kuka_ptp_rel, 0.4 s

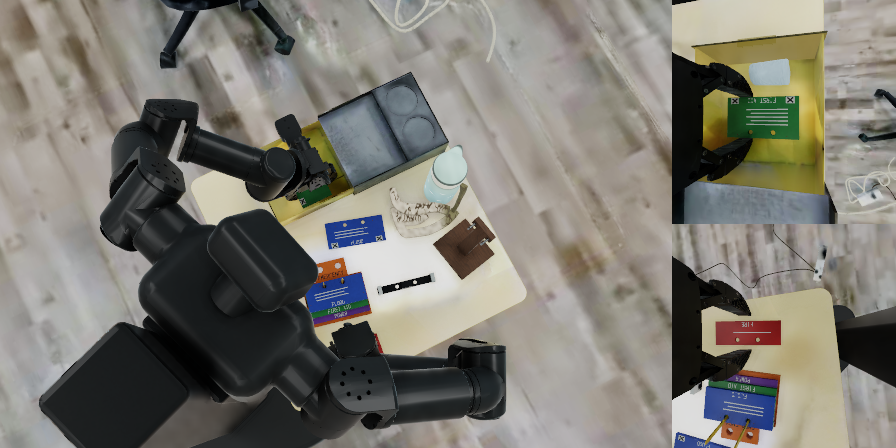R joints -64 -38 149 -128 33 54 38, 99 -178 20, 0 0 -100, 46 89 0, 65. L joints -29 39 -74 -97 142 -38 64, 319 169 12, 0 0 -100, 94 -34 0, 78. Camera 9 -213 1981, 14 14 -98, 69 -72 0

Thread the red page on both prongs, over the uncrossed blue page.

R: PTP_REL {A1 0.82, A2 0.29, A3 -0.31, A4 1.32, A5 -0.26, A6 -0.48, A7 -0.57}
R: GRIP(63.4)
L: GRIP(65.3)
